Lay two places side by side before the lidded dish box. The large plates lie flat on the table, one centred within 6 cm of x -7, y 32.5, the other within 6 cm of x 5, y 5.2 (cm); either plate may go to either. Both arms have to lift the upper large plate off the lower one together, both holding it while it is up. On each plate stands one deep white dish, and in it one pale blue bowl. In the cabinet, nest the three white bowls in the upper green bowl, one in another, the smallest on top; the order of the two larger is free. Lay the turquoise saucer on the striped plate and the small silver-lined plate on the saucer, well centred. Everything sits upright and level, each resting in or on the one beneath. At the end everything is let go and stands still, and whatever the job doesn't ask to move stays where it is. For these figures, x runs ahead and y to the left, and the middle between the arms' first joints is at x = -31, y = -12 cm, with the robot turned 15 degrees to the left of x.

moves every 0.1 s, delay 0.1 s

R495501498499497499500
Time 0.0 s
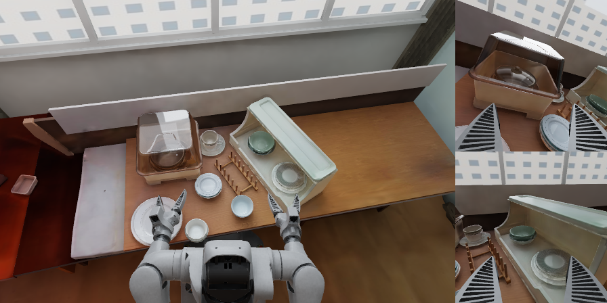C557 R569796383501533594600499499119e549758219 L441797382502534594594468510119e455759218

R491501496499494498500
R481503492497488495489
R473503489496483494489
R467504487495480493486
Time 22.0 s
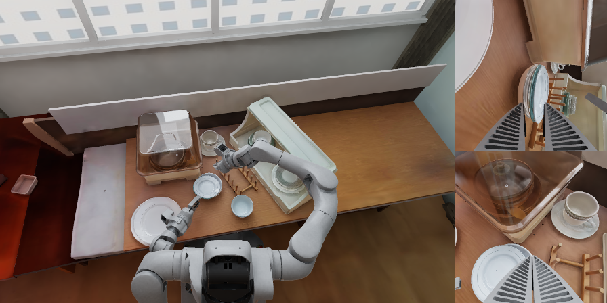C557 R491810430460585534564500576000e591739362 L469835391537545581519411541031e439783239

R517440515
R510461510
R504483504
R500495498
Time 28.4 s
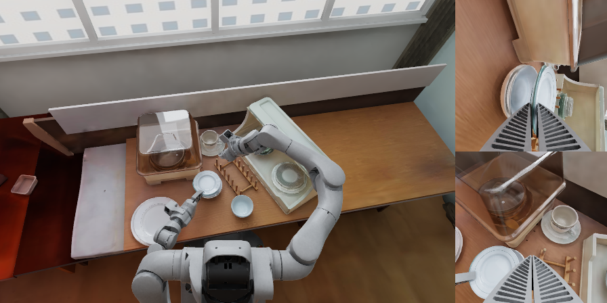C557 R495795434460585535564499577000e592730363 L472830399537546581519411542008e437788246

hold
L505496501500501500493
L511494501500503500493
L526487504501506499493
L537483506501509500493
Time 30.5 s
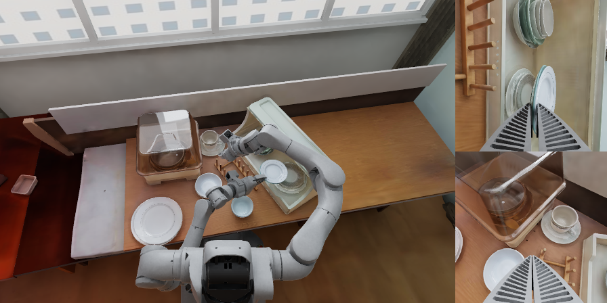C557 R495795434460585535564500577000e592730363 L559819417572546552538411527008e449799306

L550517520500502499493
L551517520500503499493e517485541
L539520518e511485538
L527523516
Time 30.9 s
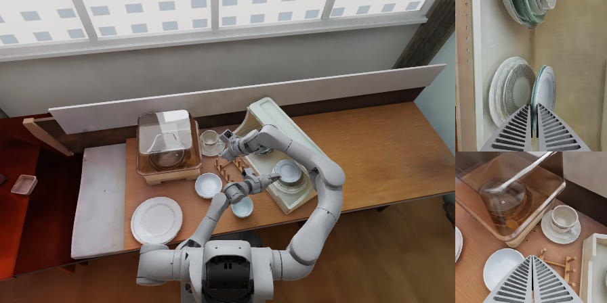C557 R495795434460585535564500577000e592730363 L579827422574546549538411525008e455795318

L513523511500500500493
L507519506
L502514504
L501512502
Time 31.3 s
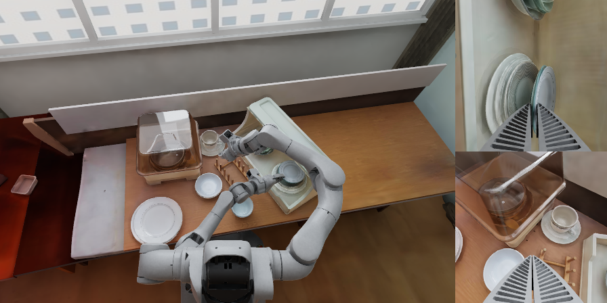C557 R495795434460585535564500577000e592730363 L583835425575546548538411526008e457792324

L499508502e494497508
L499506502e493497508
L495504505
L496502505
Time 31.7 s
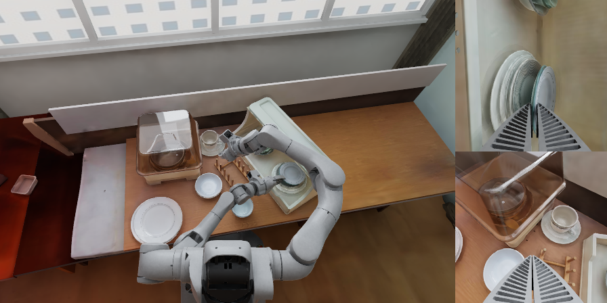C557 R495795434460585535564500577000e592730363 L583837425574546548538411525008e456791326

L499500502
hold
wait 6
L500500500500500500514
L500500500500500500512
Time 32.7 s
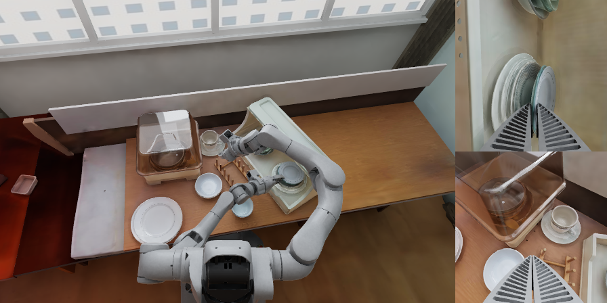C557 R495795434460585535564500577000e592730363 L583837425574546549538411525008e456791326

L500501500500500501510
hold
hold
hold
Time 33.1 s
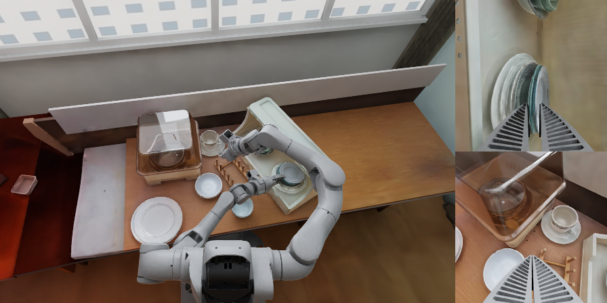C557 R495795434460585535564500577000e592730363 L583837425574546549538411525017e455791326

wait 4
L495499497
L490498494
L487498491
Re504490499 L487498490
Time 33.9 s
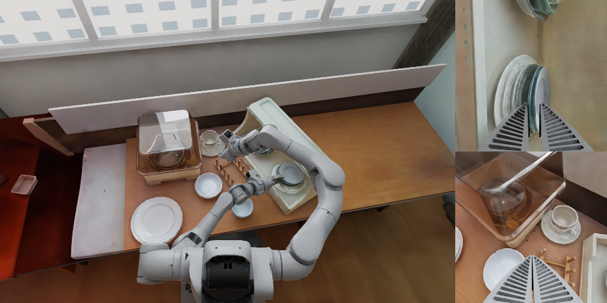C557 R495795434460585535564500577000e592730363 L580836424574546549539411525017e454792324

Re504488499 L487494489
R499495502 L486491488
L484476486
R501502499 L482463485
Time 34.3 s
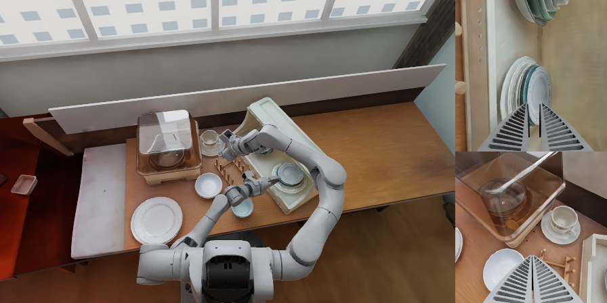C557 R495794434459585535564499577000e593727363 L574831420573547549539412526017e449795319

R501502499 L470471490499500500506
R500502499e503490499 L458487494497499501506
Re503489499 L445496496495498503508
R500495503 L441495495494498503506
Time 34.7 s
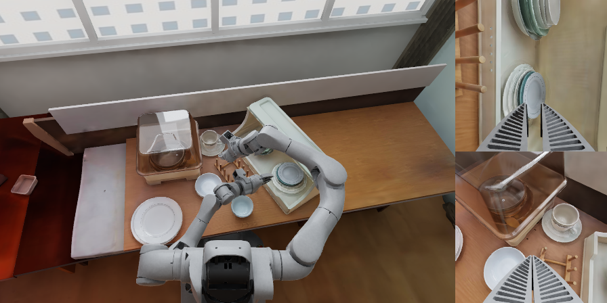C557 R495794434460585535564499577000e593726363 L558823418572550549539413531024e442797313

R501500500 L439497494495498504505
R501502499 L439498493495498504500
L438500492496498504500
L438502492496498504500e439483497
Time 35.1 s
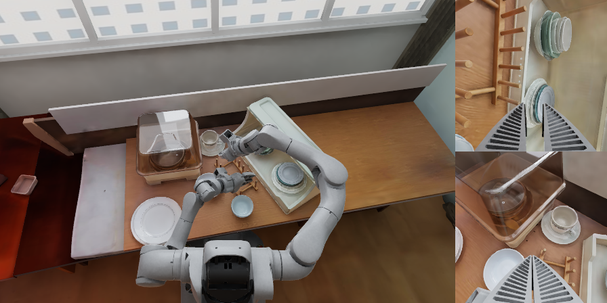C557 R495795434460585535564499577000e594725363 L533821417568556547541418538027e429795309

R505504496501498498514e505493498 L436505492496498505500e431475498
R511508491502497495510e508493496 L430507495497498506500
R523513483504495491528 L432507494498498505500
R534522474506494487521 L436510489498499505500
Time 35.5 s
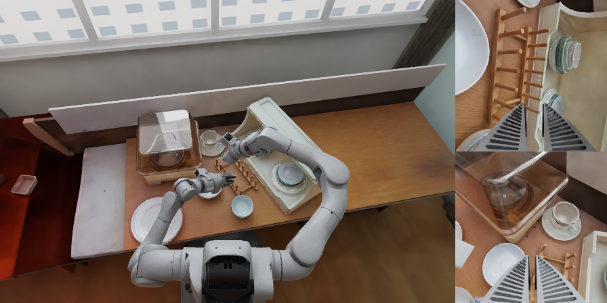C557 R499798430463586535561494579018e597724361 L507822415563562547544422544027e408787305

R538528465506493486516 L439513485498501506500e453466482
R536528462505492487506 L440514484498502506500e452459484
R532528458504491489500 L436517486498502507500
R529529454503491490500 L439522483498503506500
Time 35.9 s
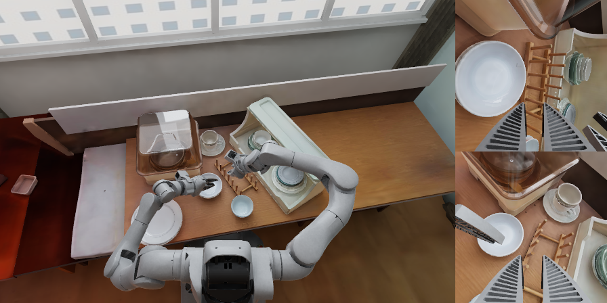C557 R512808415475589539549477584033e605726355 L483825410559567545549426545027e392774298

R525529450503491492500 L447525482498504506500e471461486
R521528449502491493500 L454527481498504506500e474459491
R516528446501491495500 L462525484499504506500
R512527446501491497500 L471523485499505504500
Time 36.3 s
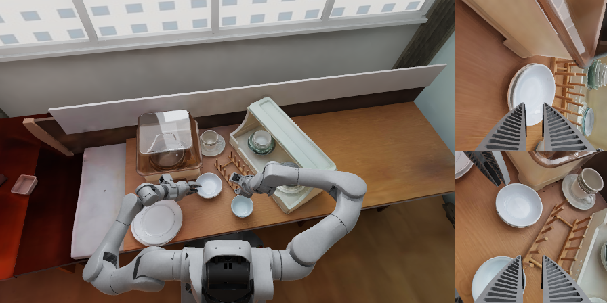C557 R520818396478589539535470589033e612730348 L464834405556572542556430544027e383762294

R508525448500493498500 L482516490499504503500e492483501
R505523451500494499500 L488509494e493484502
R502518461500495500500 L494504496
R501515466499496501500 L497502498
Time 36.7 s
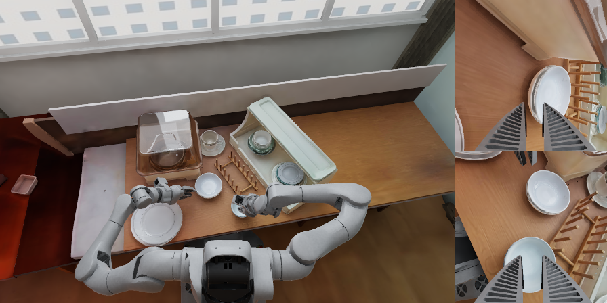C557 R522827377476589538526469591033e617736340 L459839402555574539560432543027e381757294

R500510479
R500508484499499500500e504499494
R500504493e502496498
R498498502 Le498494502
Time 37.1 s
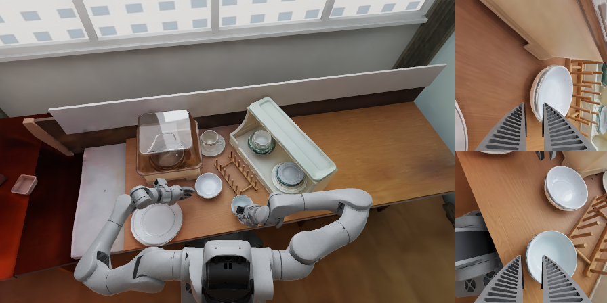C557 R523830370475590536524470592033e619738337 L459839402555574539560432543027e380757294

R499498503 Le498494502
hold
hold
hold
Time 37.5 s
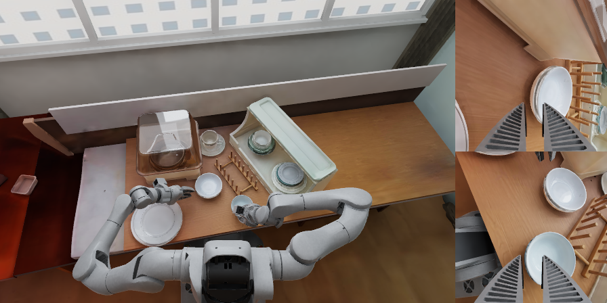C557 R522830371475590537524469592033e619738337 L459839402555574540560432543027e380757295

R498511503 L509509504
R497520504 L515517508
R498519499 L510510511
R498518497 L507505512
R498518499 L506508510
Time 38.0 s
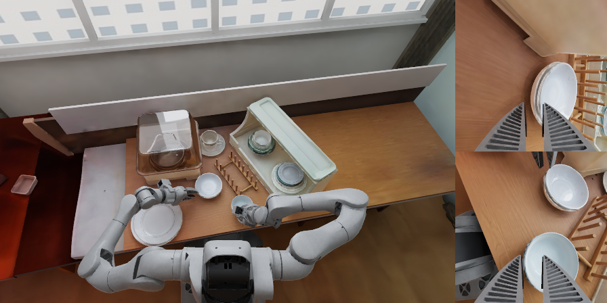C557 R522836373475589538524468592033e618740338 L464845404555574539560432543027e382760298

R498517498 L506508509
R499513497 L504505508
R499511497 L504504507
R499510498 L503504506
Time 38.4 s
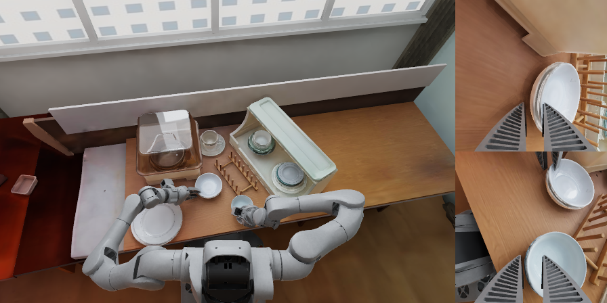C557 R521841373475589538524468592033e617743337 L466848406555574539560432543027e384763300

R499508498 L502503506
R500507498 L502503505
R500507498 L502503505
R500507498 L502503504
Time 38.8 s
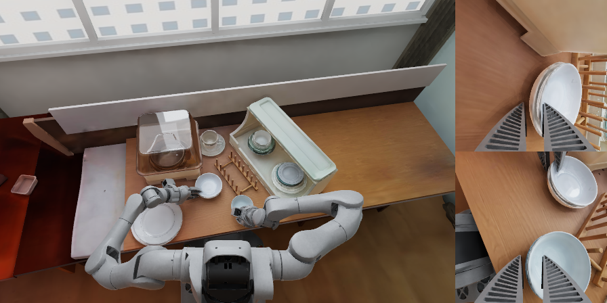C557 R521843374475589537524468592033e617744337 L468849407555574539560432543027e385764301

R499506498 L501502504
R499506498 L500502504
R500504497500499501467 L499501503501500500472
R500503497500499501467 L499500503501500500472
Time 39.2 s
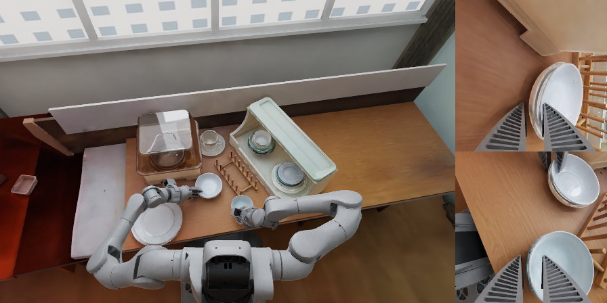C557 R521844374474589538523468592014e617744337 L469850408556573539559432543011e385765301

R501502497499500500486e500498501 L499501501500500501490
R500502498499500500494e499498503 L499501501500500501490
R500500500500500500495 L499500500500500501490
R500500499500500500495
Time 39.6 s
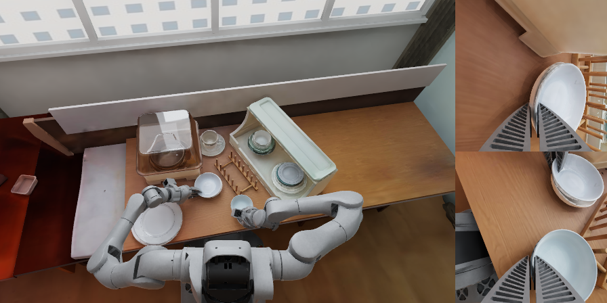C557 R521845373474589537523469592006e617744337 L469850408555573540560432543011e385765302

hold
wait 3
R500496500 L500494500
R500492500 L500487500
R500489502 L500479501
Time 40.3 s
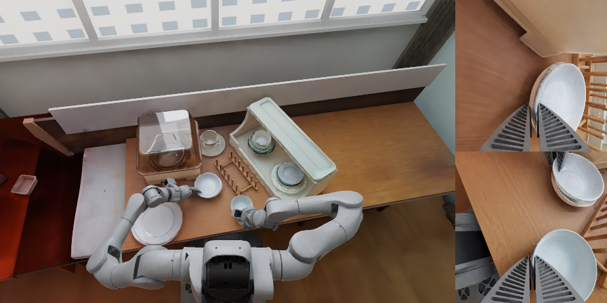C557 R521844372474590536523470592006e617744337 L468849407554574539561433543011e385764301

R501489505 L502476502
R501491505 L502479501
R500492505 L502483501
R500493505 L502486501e493486503
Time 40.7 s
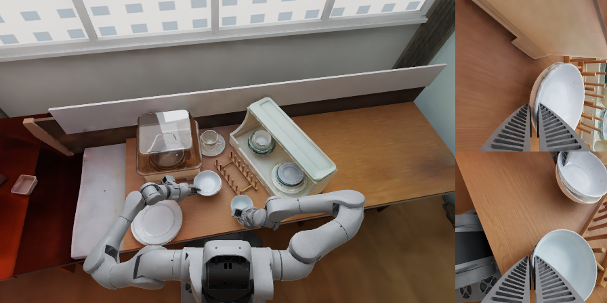C557 R521841372474589536524470592006e618742337 L468842407554574539561433543010e383761301

R500494504 L503487501e493485504
R500495504 L502488503
R501495504 L502489503
R501495504 L503490502
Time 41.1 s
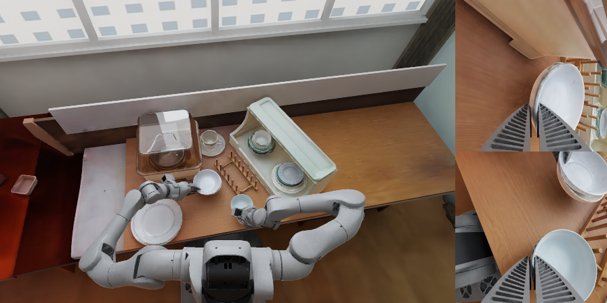C557 R521840372474589536523469592006e618742337 L468839407554574539561433543010e382758302

R500495504 L502489502
R500495504 L503490501e495487503
R500496504 L502492502e495486504
R500497504 L501494503
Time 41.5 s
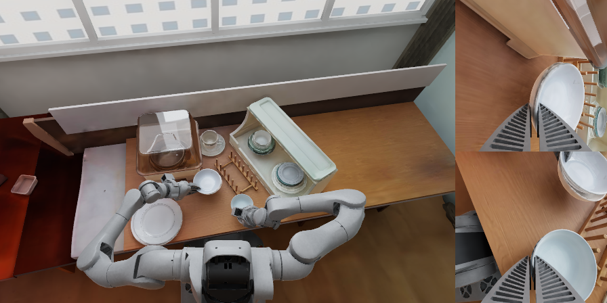C557 R521839372474589536524470592006e618741338 L468837407554575539561433543010e381756302

R500498504e499495504 L502494503
R500498504 L504495501
R499498504 L504495501
L502496501
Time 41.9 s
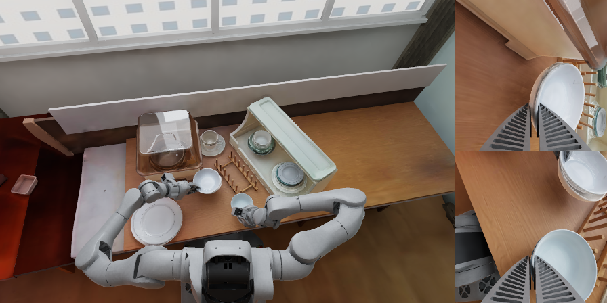C557 R521839373474589537523469592006e618740338 L468836407554574539560433543010e380754303

L501497501
hold
hold
hold
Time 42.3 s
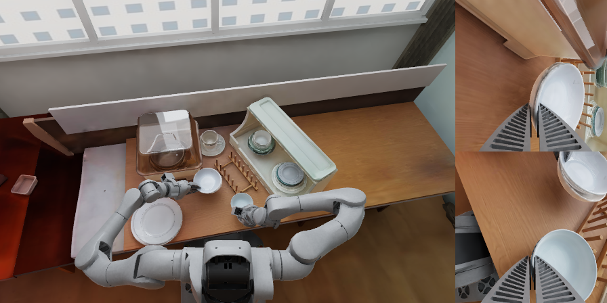C557 R521839373474589537523469592006e618740338 L468836408555574539560433543010e380754303

hold
hold
L496500496
L491500492
L481501481500499499490
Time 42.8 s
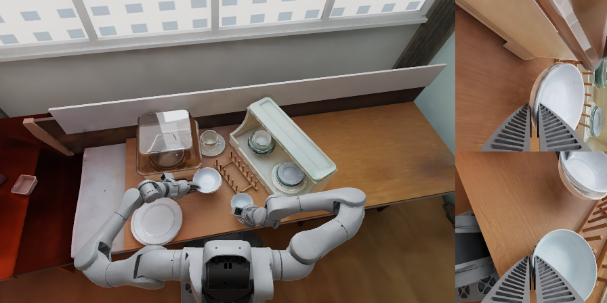C557 R521839373474589537523469592006e618740338 L466835408555573541559432543010e379751300

L474502470499498499490
L466508458498498500490
L462512451497498501490
L461515446496497500490e502502443
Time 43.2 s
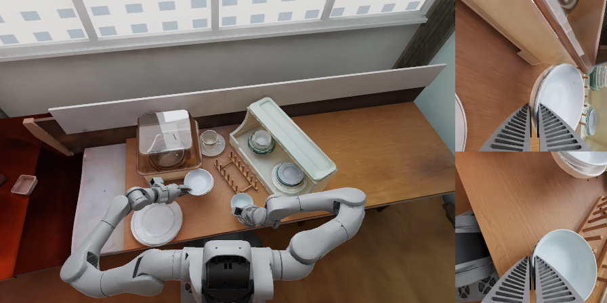C557 R521839373474589537523469592006e618740338 L452830399553571546557430543011e377745286

L464515444495497499490e506509440
L463511447496495499490
L462507451497494498490
L462507451497493498490
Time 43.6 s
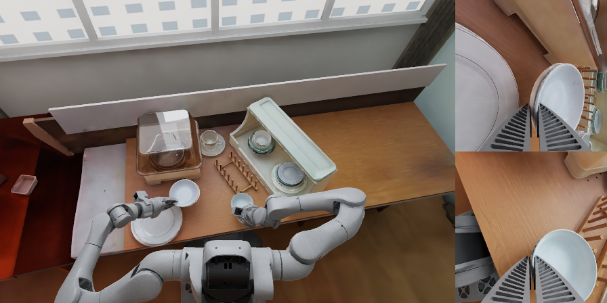C557 R521839373474589537523469592006e618740338 L436831382551572548553430548010e380745264

L461506453498492498490
R506500501500502500495 L461505454498491498490
R512500503 L462503454498491497490
R525501507500505500495 L462505456498490498490
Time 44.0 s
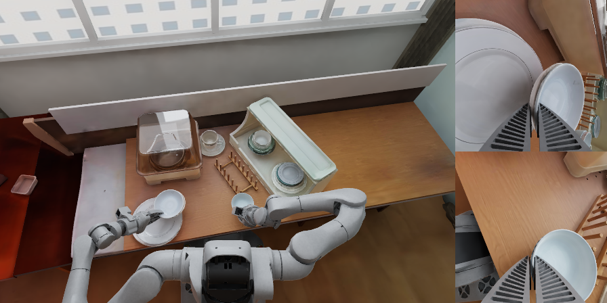C557 R522839374474589538525469592006e620739335 L420831366547570553545429554010e386744246

R537501510500508500495 L462508458498490498490
R546502510500511500495 L476519470498494498490
R550502508499512499495 L487530482499497499490
R534506504499508499495 L496527492
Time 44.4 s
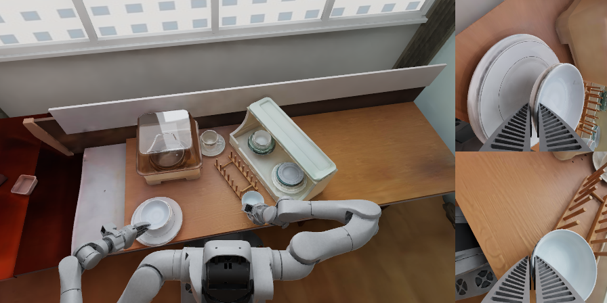C557 R538840377479589540536469588006e626738323 L409837355542571556539430559010e392744237

R519510503500504500495 L499520497e501507503
R508512499 L501515499e498502504
R504512496 L499513498
R501509497 L499510498
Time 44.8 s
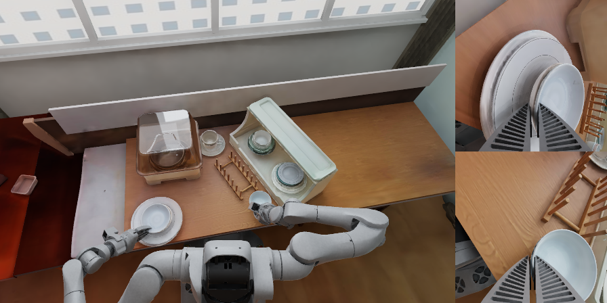C557 R543843379481589541539468586006e628738316 L409844354543570557538429559010e393747238

R501507497 L500506499
R500504497 L500504499
R500502497e499497504 L500504498
R500501497e499497504 L500504498
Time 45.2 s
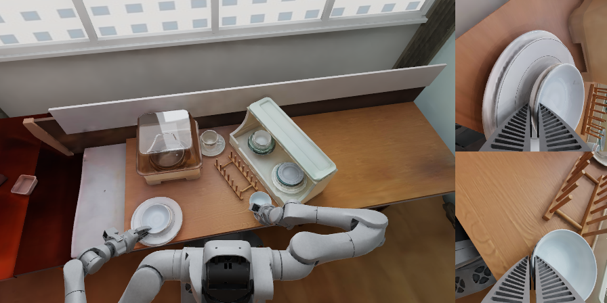C557 R543845378480589541539469587006e628738316 L409844355543570557538429559010e393747238

L500504498
L500503497
R501502498 L500503497
L500503497
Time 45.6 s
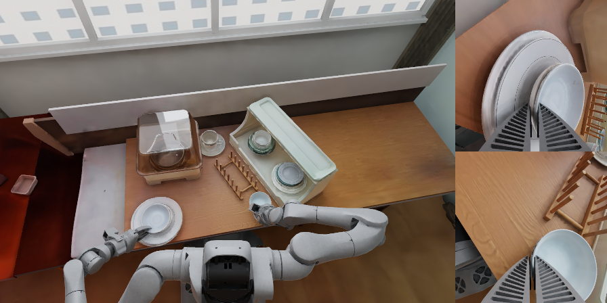C557 R543844379480589541539469587006e628738316 L409844355543570557538429559010e393748238

L500503497
L500503498
L500502498
L500502498
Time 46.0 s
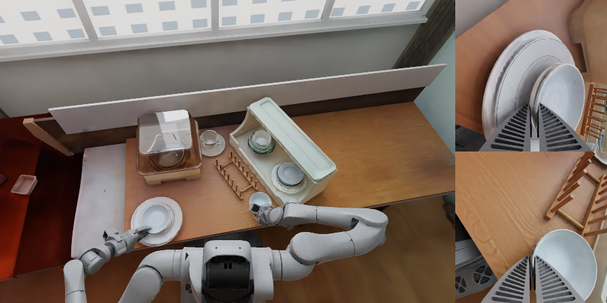C557 R543845378480589541539469587006e628738316 L409844355543570557538429559010e393748238

L500502498
L500501498
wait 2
R500500500500500500521 L500501499499500500514
R500500500500500500521 L500501499499500500513
R500499500500500500517 L500500500500500500512
L500498502
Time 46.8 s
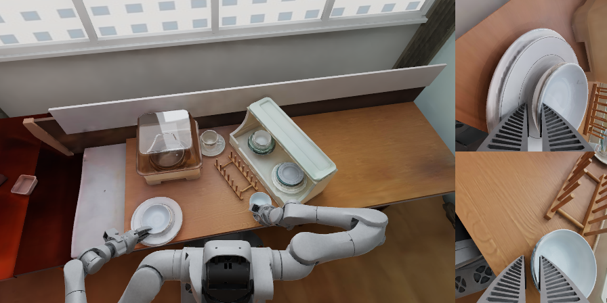C557 R543845378481589541539469587025e628738316 L409846354543571556538430560021e393748238

L500498502
L500498502
L500498502
L500498502
L500498502
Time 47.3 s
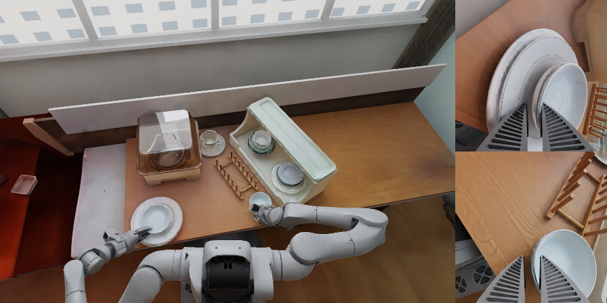C557 R543845378480589541539469587025e628737316 L409845354543571556538429560022e393748238

L500498501
hold
hold
hold
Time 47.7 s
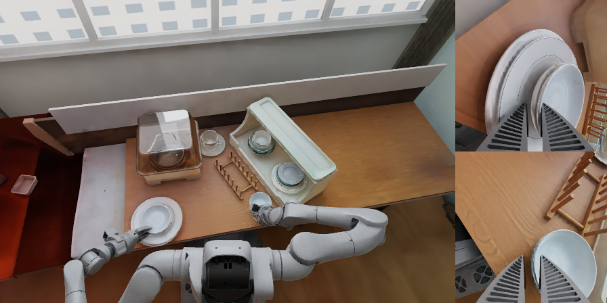C557 R543845378480589541539469587025e628737315 L409845354543570557538429559022e393748238

hold
R501487497
R502473494
R503459496
R503452497
R484472499504496500500
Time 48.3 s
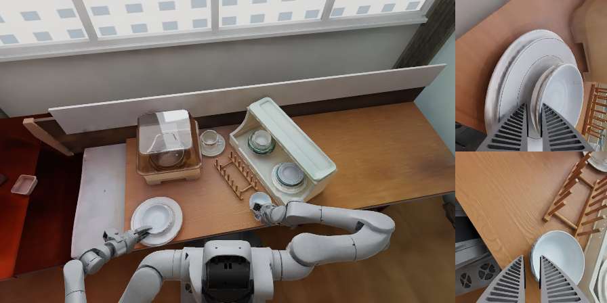C557 R544831375480590540539470587025e629735315 L409845354543570557538429559022e393748238

R464494500508492501500
R446508493508488502500
R439513487508486503500 Le497494501
R438514486508485503496 Le497494501
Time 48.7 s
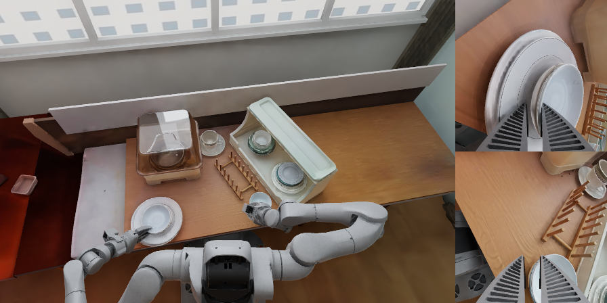C557 R527830375473583548528459587025e624737326 L409845354543570557538429559022e393747238

R439514485508484503500 L499502501
R444514486508484503500e474533526
R448513486508484503500e477534515
R456514485508484502500
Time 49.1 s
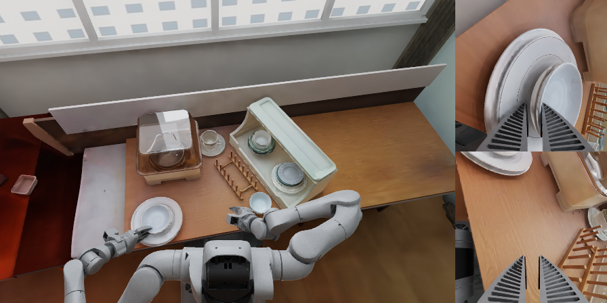C557 R507832373461576552513448585021e616744338 L409845354543570557538429559022e392746238

R460512486509484502500
R466510489510484503500
R468508491510483503500e495500505
R471504495510483503500e496494508 L494489492
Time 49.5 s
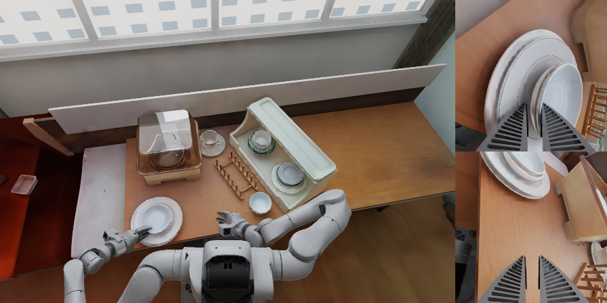C557 R491836369444565552494435576021e611749342 L409845354543570557538429559022e392745238

R474505495511483503500 L487479484
R474503497512483503500 L486469477
R473503497512483503500 L487465473e500461487
R473503496511482503500 L498484473502497497500e514481478
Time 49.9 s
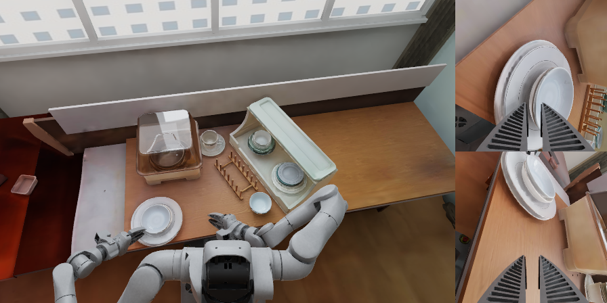C557 R481838368431554547481423561021e607747347 L402833348542570558538429559022e395740233

R474504495511482503500 L509507472505493495500
R474504496512482503500 L512513475509490493500
R474505494511483503500 L512509481511488492500e543518472
R474504494511483503500 L510507486511487492500e537511478
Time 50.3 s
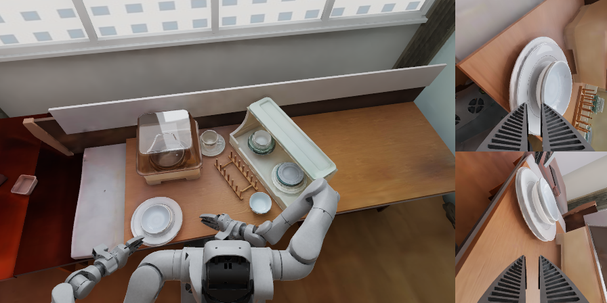C557 R471840367418545537472414542021e601744354 L406837338540560569526420554022e406742224

R475504493512482503500 L503506487511487493500
R476505494512482503500 L502505489511487493500
R476505494511483503500e481505509 L502505491511487493500
R478504493509485503500e484506507 L501504493509489494500e520507494
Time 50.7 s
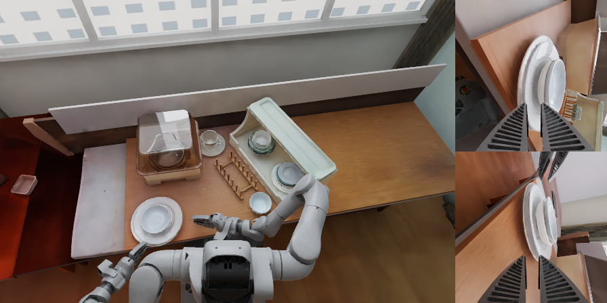C557 R461841366409536523468407519021e593745358 L408840334532545583510411545022e419747218

R481505492508487502500 L500504493508490494500e513504497
R484504493506489502500 L498505492506492496500
R487503494505491502500 L498505493505493497500
R491502494503494501500 L499502497503495498500
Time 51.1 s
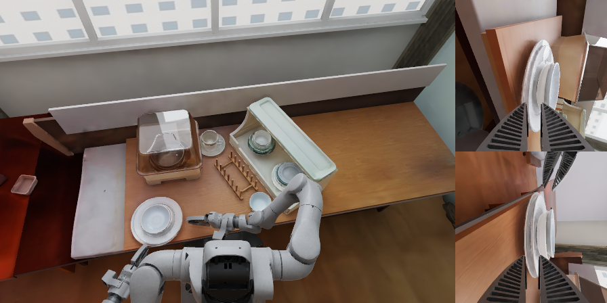C557 R455842365406532513469405505021e587746361 L409841331525535590500407536022e424749217

R493501494502496501500 L499501498502497499500
R496500494
R498500495 L498501500
R499500495
